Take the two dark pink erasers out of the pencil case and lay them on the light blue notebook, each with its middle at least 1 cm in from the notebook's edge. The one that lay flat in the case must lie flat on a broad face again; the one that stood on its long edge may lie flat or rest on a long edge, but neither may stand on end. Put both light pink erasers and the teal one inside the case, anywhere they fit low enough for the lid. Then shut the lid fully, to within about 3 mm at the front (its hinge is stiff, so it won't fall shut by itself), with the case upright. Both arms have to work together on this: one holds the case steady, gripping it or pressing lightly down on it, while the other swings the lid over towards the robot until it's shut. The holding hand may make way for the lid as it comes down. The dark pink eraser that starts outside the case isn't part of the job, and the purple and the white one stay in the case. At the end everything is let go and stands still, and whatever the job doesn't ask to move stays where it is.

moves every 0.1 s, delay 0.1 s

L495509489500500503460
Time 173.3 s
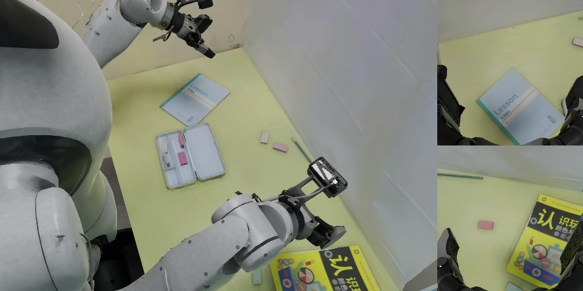C555 R558663323568560543554500416121e450659265 L498660458579560512515499401121e398655399

L490517477500501506460
L489520472499502507460
L489519473499501507468
L488520472499501507480e479498490
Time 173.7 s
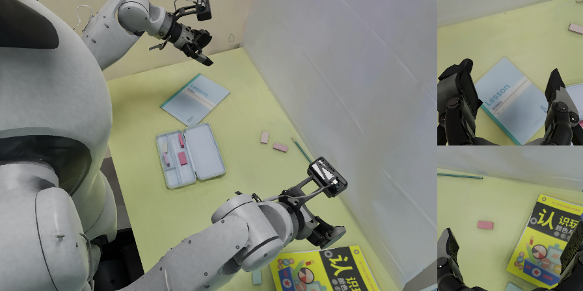C555 R558663323568560543554500416121e450659265 L494667449574567511514500401066e394655393

L489519473499501506492e478497493
L488520474500502507500
L488520472500502507500
L489519473499501506500
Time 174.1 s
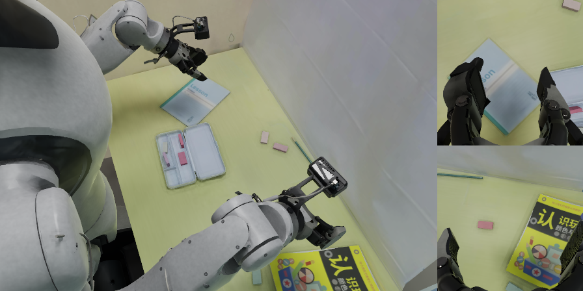C555 R558663323568560543554500416121e450659265 L490674440568573510513501401058e388654390

L488519472499501506500
L488520471499502507500e484495491
L489519472499502507500e485495494
L488519474500502507500
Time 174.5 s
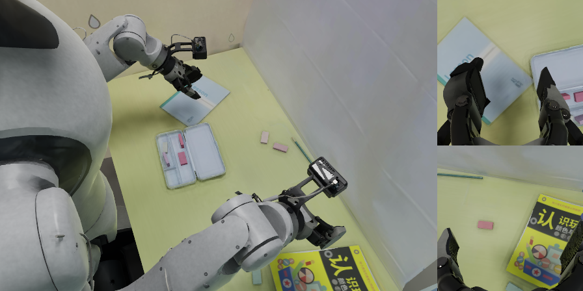C555 R558663323568560543554500416121e450659265 L485683427560580508511501401058e382652383

L488520472499501507500
L489519472499501506500
L489518472499501506500
L488518472499501506500
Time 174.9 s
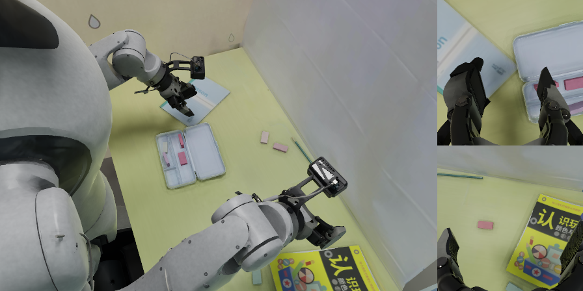C555 R558663323568560543554500416121e450659265 L481690419553584507510502401058e378651380

L490517474499502506500
L494511484499501504500
L494509487499501503500
L494510487500501503500e494498499
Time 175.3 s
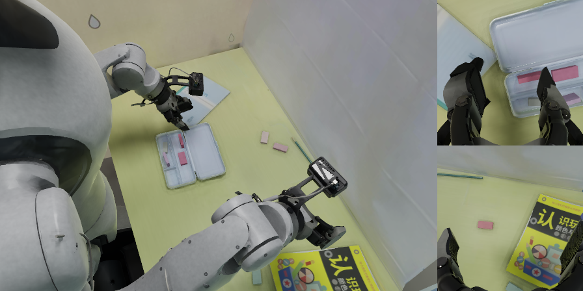C555 R558663323568560543554500416121e450659265 L478695411547588505509501400058e376649376

L494510486500500503500
L495508489500501503500
L496506491
L497505493499500502500
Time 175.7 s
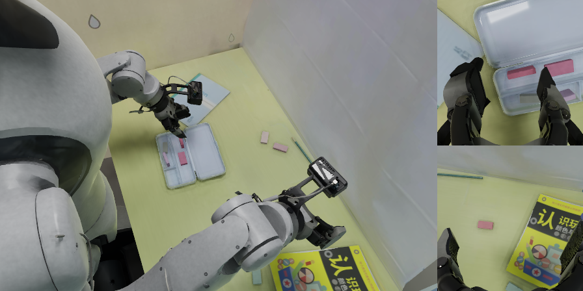C555 R558663323568560543554500416121e450659265 L476699406544590505508502400058e374648375

L497505493
L498504493500500502500
L498504493
L498504494
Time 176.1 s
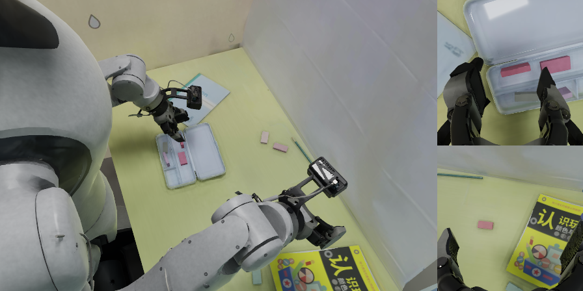C555 R558663323568560543554500416121e450659265 L475700404542591505508502400058e374648375

L498503496
L499501498
hold
hold
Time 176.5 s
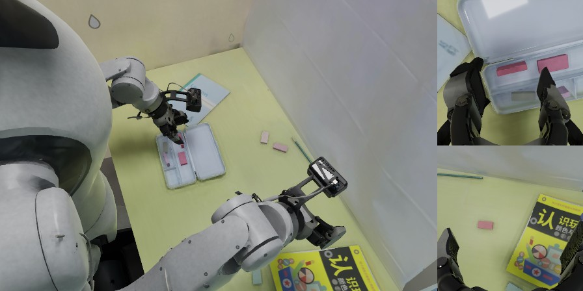C555 R558663323568560543554500416121e450659265 L474701403541591505508502400058e373648374

L500506499
L499513499500501501500
L497517500
L498516501
L499512501
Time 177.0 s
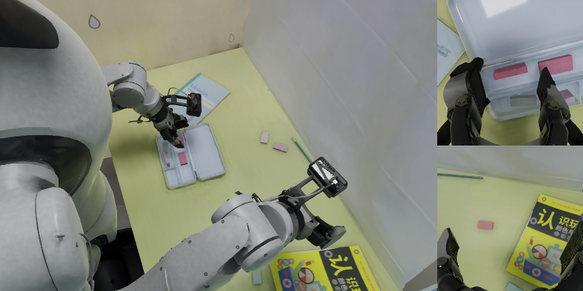C555 R558663323568560543554500416121e450659265 L474706402541591504507501400058e373648374

L499509502
L500504502500500500471
L500501502500500500471
L500500502500500500482
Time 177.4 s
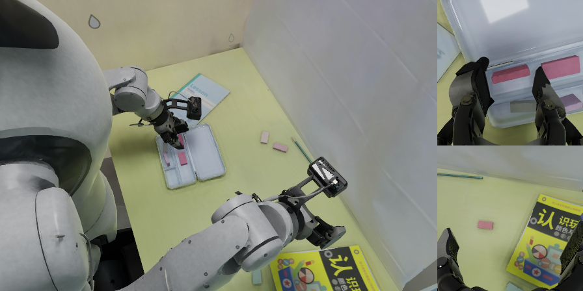C555 R558663323568560543554500416121e450659265 L474709402541591504507501400044e373648375

L500500501500500500488
L500500501500500500488
L500500501500500500488
L500490501
L500479501
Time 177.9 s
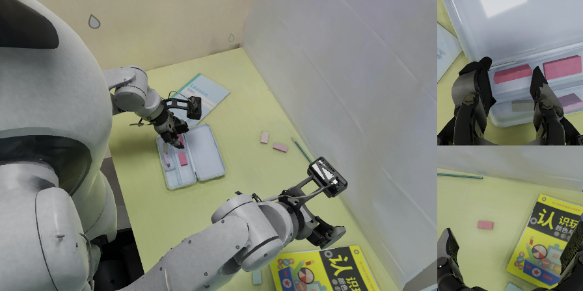C555 R558663323568560543554500416121e450659265 L474709402540591504507501400041e373648375

L502473501
L502473500
L502484500
L502494499
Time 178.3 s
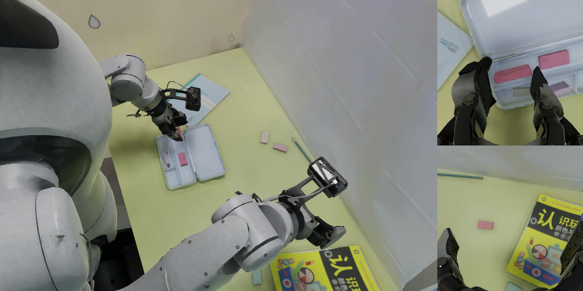C555 R558663323568560543554500416121e450659265 L474699403540591504507501400041e374648375

hold
hold
L503501513
L506502528
L505502528
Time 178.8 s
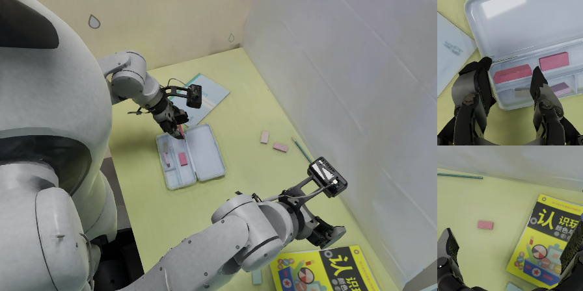C555 R558663323568560543554500416121e450659265 L475699406541591503506500400041e375649376

L505502528
L506504532
L505503529
L505504525
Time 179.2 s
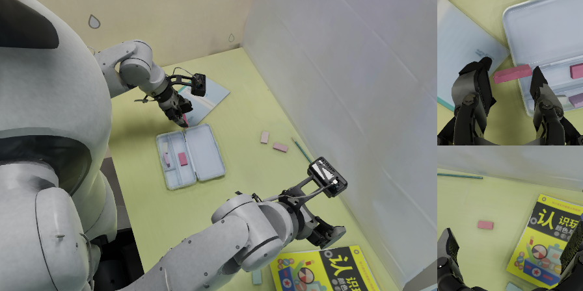C555 R558663323568560543554500416121e450659265 L477700419541591504507501400041e380652383

L505506523
L504506523e503502520
L503504518e501501519
L502506513
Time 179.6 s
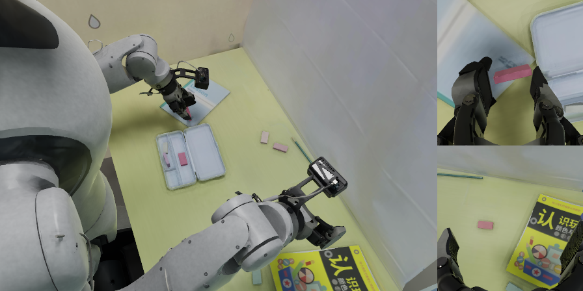C555 R558663323568560543554500416121e450659265 L479702426541591503507501400041e383653388

L502508508
L501508505
L500507505
L500506505
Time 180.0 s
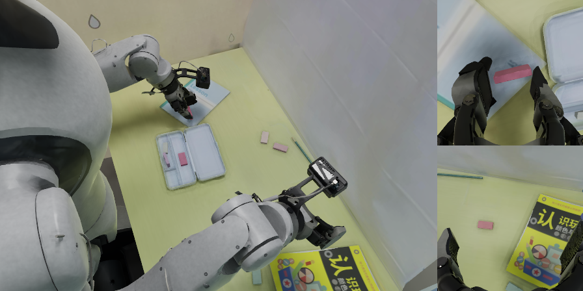C555 R558663323568560543554500416121e450659265 L479705428541591503507501400041e383653391

L501506505e498499508
L501506505e497499509
L501505503
L501503501
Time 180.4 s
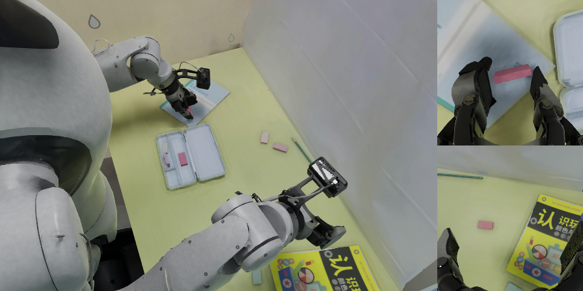C555 R558663323568560543554500416121e450659265 L479708430541591504507501400041e383653394

hold
hold
hold
L501500499500500499516
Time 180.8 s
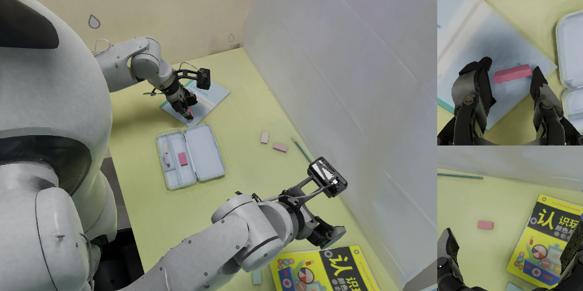C555 R558663323568560543554500416121e450659265 L479708431541591504507501400041e383653394

L500500500500500499516
L499500500500500500511
hold
hold
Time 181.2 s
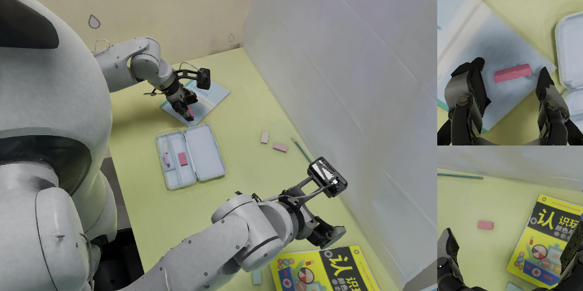C555 R558663323568560543554500416121e450659265 L480708431541591504507501400055e383653394

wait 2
L499492500
L499485500
L500475497
L500468493
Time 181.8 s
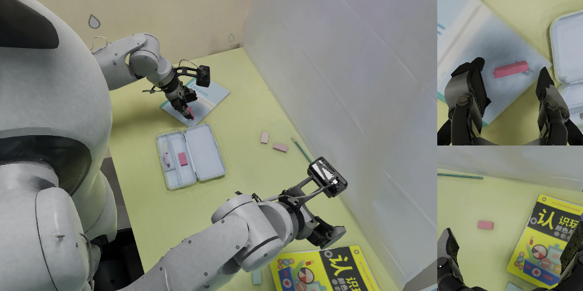C555 R558663323568560543554500416121e450659265 L479704430541591504507501400055e382653394

L501479495
L501494499e498499506
Le497499506
hold
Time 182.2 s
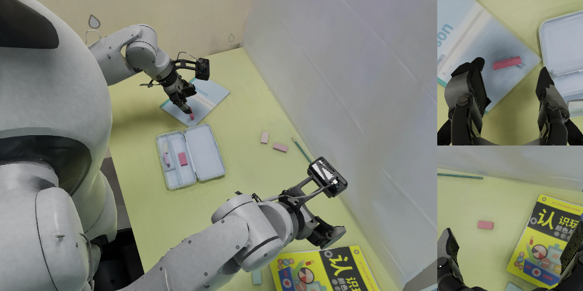C555 R558663323568560543554500416121e450659265 L479697429541591504507501400055e382652394

hold
hold
L502500496e500500502
L506500488e499499506
L511500477501501500500e497498511
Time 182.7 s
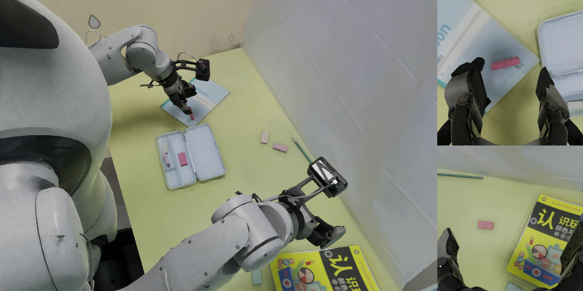C555 R558663323568560543554500416121e450659265 L480697427541591504508501400055e382652396

L512500466502502500500e496497514
L511502457502502500500e494496517
L506504451502502500500e493495519
L498506448502503500500e492493520
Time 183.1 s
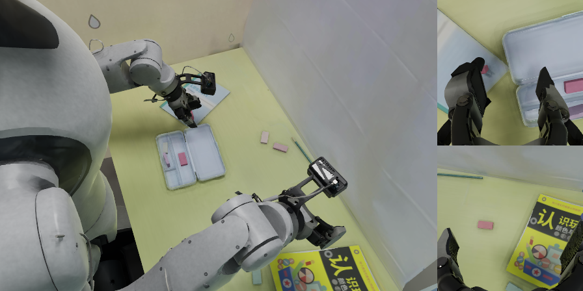C555 R558663323568560543554500416121e450659265 L484698413541591506508503400055e380651401

L491507448502503500500e492493520
L485508453e493493518
L482508460e494493515
L483506471501501500500e495494512
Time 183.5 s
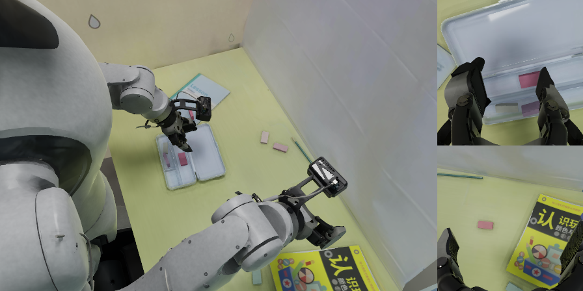C555 R558663323568560543554500416121e450659265 L479702392541591507507504400055e376648409

L488504482e498497507
L495501493e500499503
hold
hold
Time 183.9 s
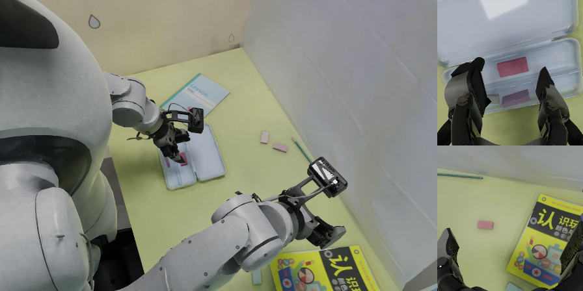C555 R558663323568560543554500416121e450659265 L476703387541591507506505400055e375647411

hold
hold
R493510495499504503460 L501507500
R485520489498508507460 L501515500500499500500
R480526489497508509460 L499520499
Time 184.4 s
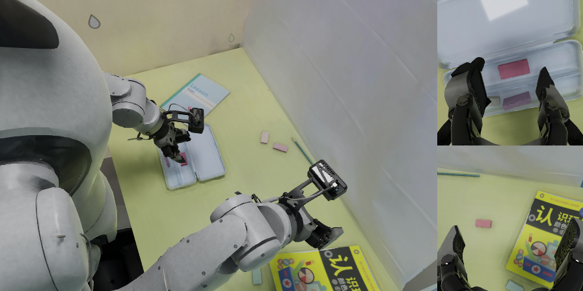C555 R555667320567563538549500413089e448659265 L477705388542591508507506400055e375647411

R480525490497508508472 L498519498500499501500
R480525490498509508484 L498515498
R479525489498509509494 L499510499
R480525489497509509500 L500505499500500500473
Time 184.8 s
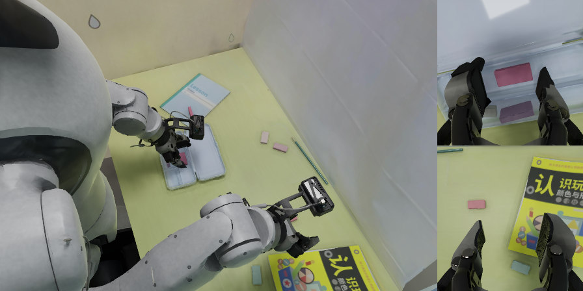C555 R549676316564571528538502408062e442658267 L477711388541591509508506400055e375647409

R481525489497509508500 L500502498499500501473
R480526490498508509500 L500501498499500501483
R479527489498508509500 L499501499499500500487
R480526489497509509500 L499501499500500500487
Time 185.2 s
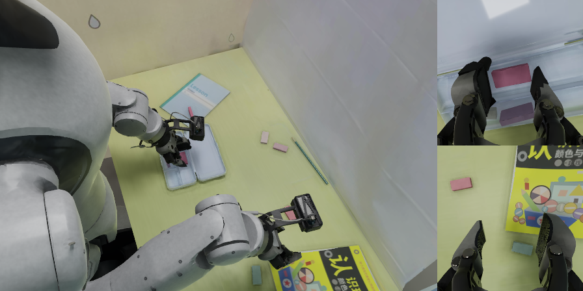C555 R541687310558580515524501403062e436658269 L477711387541591508508505400042e375647409

R479527489497509509500 L499501500500500501487
R482524491498508508500 L499492500
R484521492498507507500 L500486500
R487517493498505505500 L502483501
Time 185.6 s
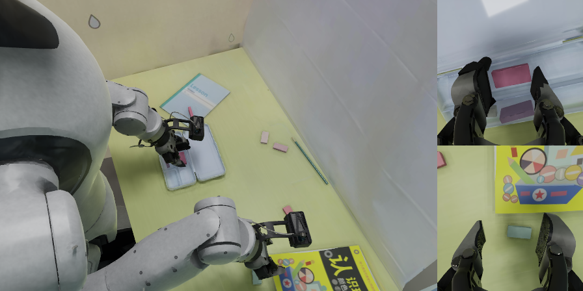C555 R534695306551586506513500401062e433657271 L476710387540591508508505400042e375647409

R491510497499503503500 L502489502
R493508497499503503500 L502491502
R493509497499503503500 L502490502
R493509497500502503500e494499510 L503490502
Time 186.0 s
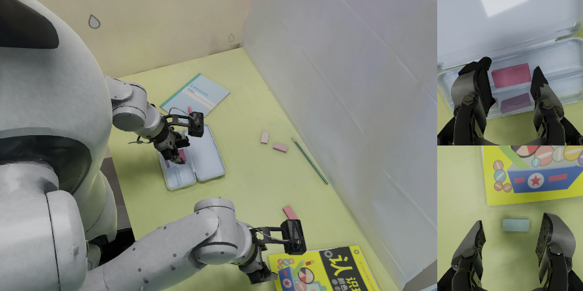C555 R531699304547588502507498400062e431657272 L476706387540591508508505400042e375647410

R494508497500502503500e494499511 L502492502
R495507496499503503500 L502493503
R495506497499502502500 L502492503
R496505498500502502500 L502492502
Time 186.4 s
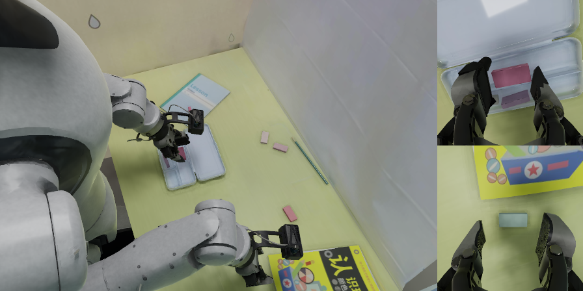C555 R529702303544590500505498400062e430657275 L476703387540591508508505400042e376647410

R496506497500502502500 L502493502
R497504497e496499508 L502496502
R498502499e496499507 L502497502
R499501500 L501498502
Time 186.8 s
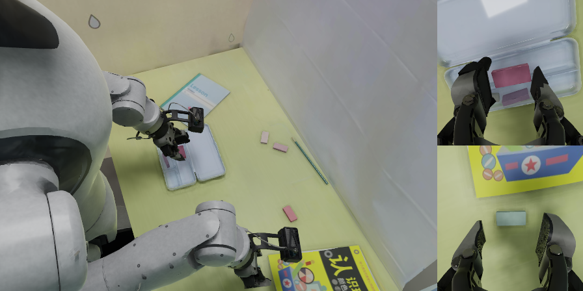C555 R528703302542591499503498400062e429657276 L476702387540591508508505400042e376647411

L501498502
L501498502
L501498502
L501499502
hold
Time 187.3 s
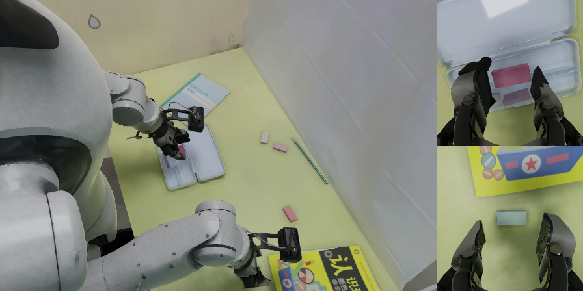C555 R528703302542591499503498400062e428656277 L476701387540591508508505400042e375646412

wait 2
R499508500 L499501515
R498515500 L497501530
R497512499 L497501525
R497512499499501501500 L497501524
R498515500e496499505 L496502529
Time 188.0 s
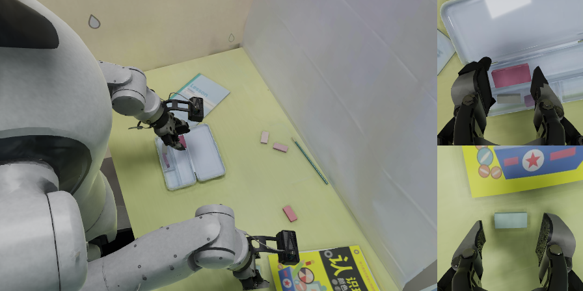C555 R528707301542591499502497400062e428656277 L476701396541591508508505400042e374644415

R497512501 L497502525
R498508500 L496503525
R500506500 L496503529
R499505500 L496502526
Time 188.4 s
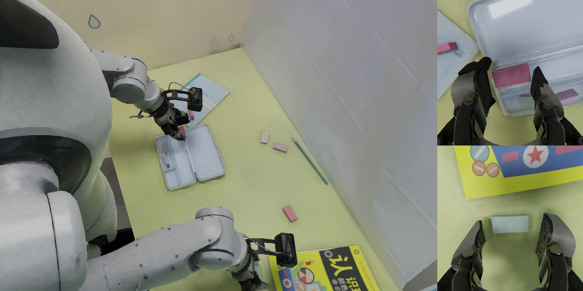C555 R527712301542591498502497400062e427656278 L475702409541591508508505400042e371641420

R500502501501500500467 L496502525
R500501500501500500467 L496503529
R499500500500500500479 L497502525
R499500500500500500487 L496502525
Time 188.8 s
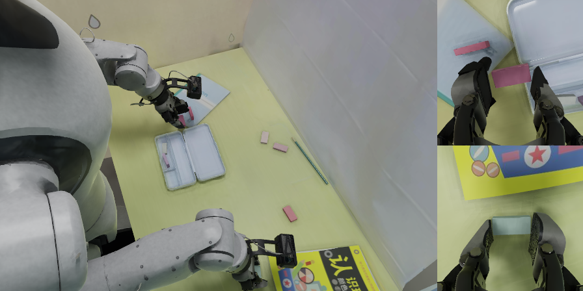C555 R527712302542591498502497400042e427656278 L474702418541591508508506400042e369637424

R499500500500500500487 L496503529
R499500501500500500487 L496503525
L496503524
L496504529
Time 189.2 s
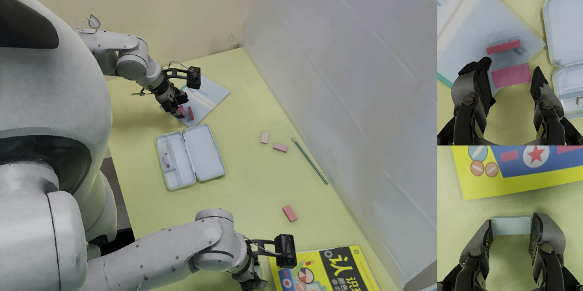C555 R527712301542591498502497400042e427656278 L473703428541591508508505400042e368635427

L496503527
R500493500 L497505522
R500487500 L497507519500499500490
R502484500 L497507519
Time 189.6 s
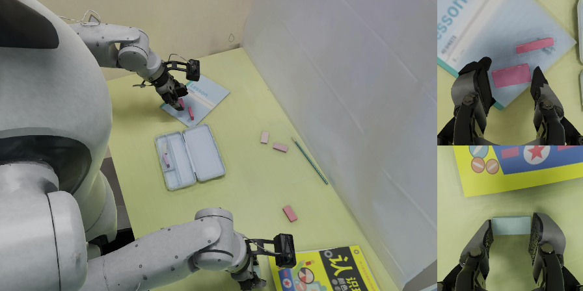C555 R527711301542591498502497400042e427656278 L472705438541591508508506400042e368633429

R502488500 L498505512
R502489500 L499506509
R502489500 L500507507
R503490500 L500507505
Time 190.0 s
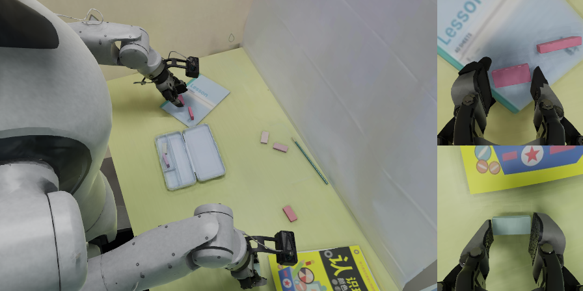C555 R526707301541591498501497400042e427656278 L471707443541591509509506401042e368632430

R503491500 L499507503
R503491500 L500507502
R503491500 L500507502
R503491500 L500506502
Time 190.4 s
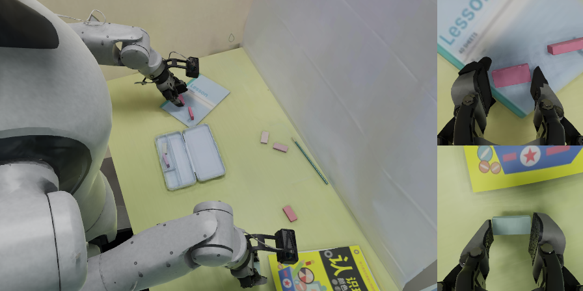C555 R526704301541591498501497400042e427656279 L471710445541591509509506401042e368633430

R504493500e500500507 L499505501
R504495500e500500507 L500503499
R503497500 L500502498
R503497499 L500501497
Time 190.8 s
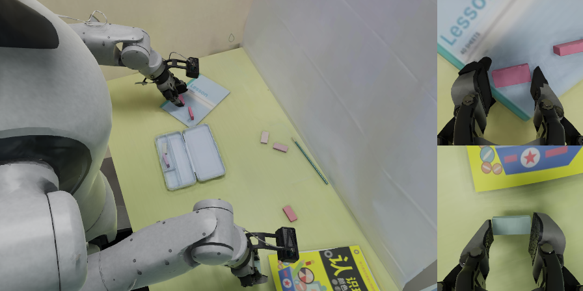C555 R526703302541591498502497400042e426656280 L471710446541591510509506401042e369633430

R503498499 L500501498
R503498499 L500501498
R502498500 L500501498
hold
hold
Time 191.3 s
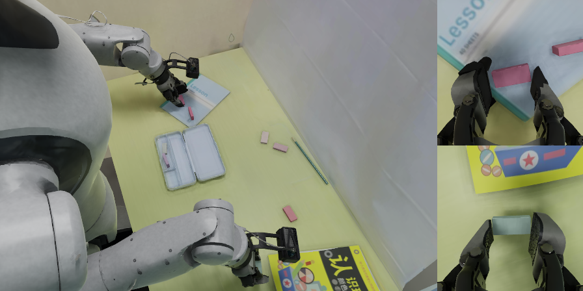C555 R527702301542591498502497400042e427656280 L471711446541591509509506401042e369633430

hold
hold
R493500511500492500490 L500501499499500500515
R486500523500484500490 L500501499499500500515
R480501527500481501490 L500500500500500500511
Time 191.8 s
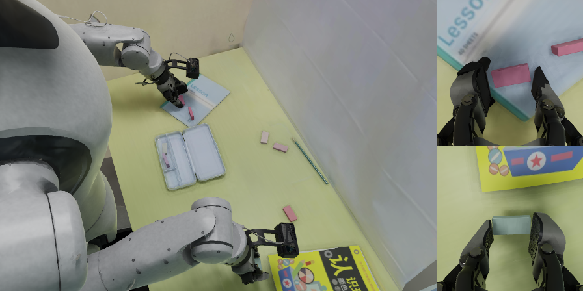C555 R526701305543590501509497400042e426656279 L471711446541591509509505401049e369633430

R480501526500481501490
R480501526500480500490 L500491501
R480501526500480500490e492496492 L500483501
R479501526500481500490e494497494 L508476497500501500505
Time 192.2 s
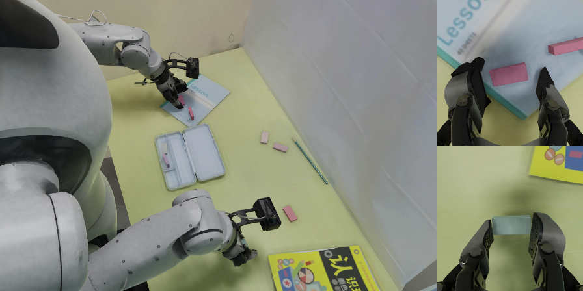C555 R518701317540590515541497409042e424655273 L471708445541591508509505401056e369633430

R480501527500482501490 L517473493500501500505
R487502516500488501490 L515481495
R488501515500488500490 L519493491500502500500
R484501522499484500490 L526500485500503502500
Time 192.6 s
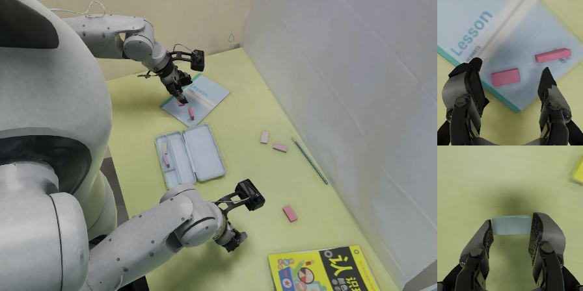C555 R513701326536590523559497419042e423654271 L476701442540591508507505400060e373634432

R487501516500489500490 L522498489
R488501517500488500490 L522498489500502500500
R483501522500483501490e503501500 L526501487500503501500
R488501516500489501490e500500504 L520499489
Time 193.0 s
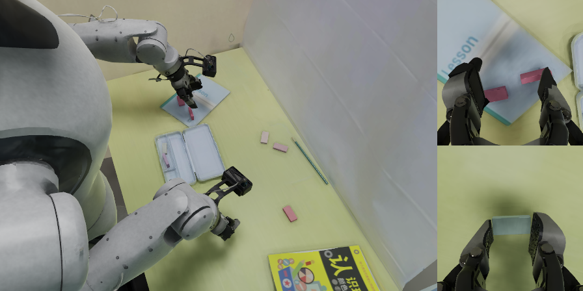C555 R508701333532590529572497431042e424654269 L485701438539592506504505400060e380637432

R488501516500489500490 L520499490500502500500
R483501523500483500490 L526502487501503501500
R481501527500481501490 L533501482500504501500
R482501526499481500490 L532500482500503501500
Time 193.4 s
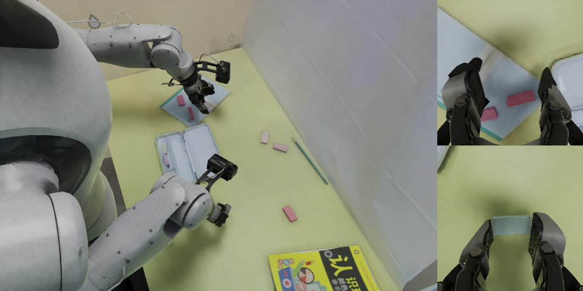C555 R502701342524590535585497447042e426655270 L495702432539592505500506400060e390641430

R482501527500480500490 L532500483500503501500
R481501527500480500490 L532501483500504501500
R482501526499481500490 L533501484500504501500
R481501526499481500490 L532500483500503501500e535499498
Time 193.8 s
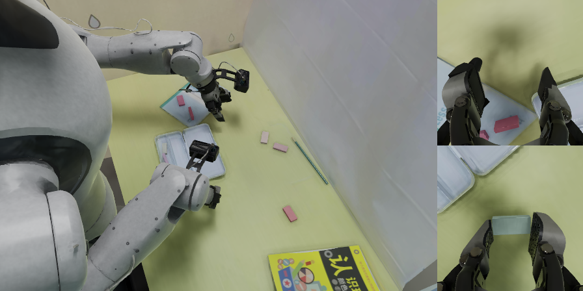C555 R495701353514590540596497473042e432657271 L507702425537593503494506400060e404644428

R482501527500481500490 L532500483500503501500e535497498
R481500527500480501490 L532500483501504501500
R480500529500480500490 L533500483500504501500
R480501531500481500490 L532501483500504501500
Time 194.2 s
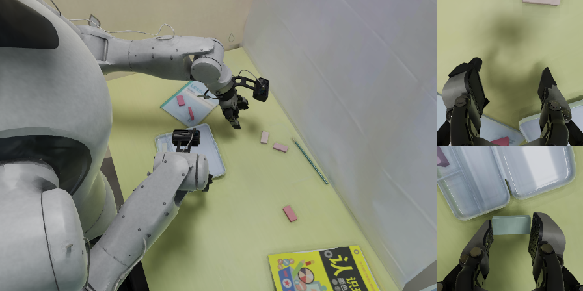C555 R487701364502591542600497502042e438659275 L520703418536593501489506401060e418644425

R487501519500489500490 L519500491
R492503514500491500490 L517500491
R490507513500488500490e527502499 L519501491500502501500
R490506514500488500490e533502497 L520499488e522492496
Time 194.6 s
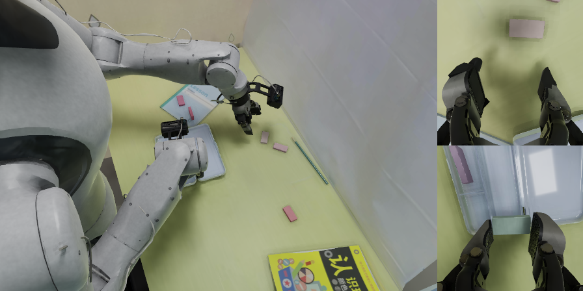C555 R482701373494590543598497520042e444660279 L529704413535594500486506401060e427642422

R497506504498493499490 L512499495
R499507502 L509500496501501500500
R497509502e514500494 L510501495
R497509502e516499493 L510500494500502500500
